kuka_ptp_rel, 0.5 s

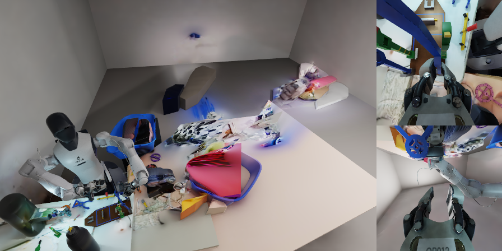R joints -138 85 123 -80 -144 48 10, 456 129 395, -2 93 -37, -100 2 8, 33. L joints -13 -58 69 -59 53 -47 66, 467 227 161, -12 -76 -63, -99 15 0, 10. Camera 1532 217 1658, -66 42 -62, 53 85 0

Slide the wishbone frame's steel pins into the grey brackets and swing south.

R: PTP_REL {A1 -4.36, A2 -8.78, A3 3.84, A4 -13.16, A5 28.40, A6 -10.65, A7 -6.62}
R: GRIP(34.3)
L: PTP_REL {A1 -9.46, A2 -6.08, A3 6.86, A4 -10.55, A5 -12.14, A6 1.82, A7 -17.33}
L: GRIP(0.0)
